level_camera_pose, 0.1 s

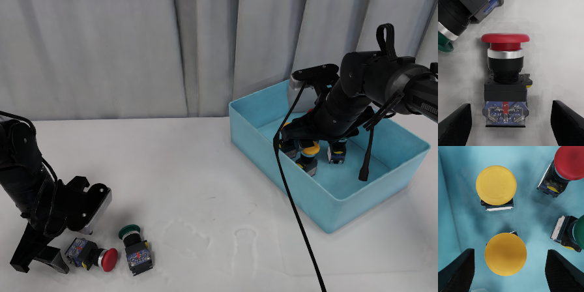R 173 474 546, -12 90 41, 95 -2 31, 57. L -237 539 359, 16 99 -2, -29 3 -96, 65. Camera 576, 0 67 75, 100 1 0
R543618387488590541595498531057 L441635340516599498471503404065

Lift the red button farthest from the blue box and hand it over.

R542612386486588545595499531058 L442635341516599499470504405066
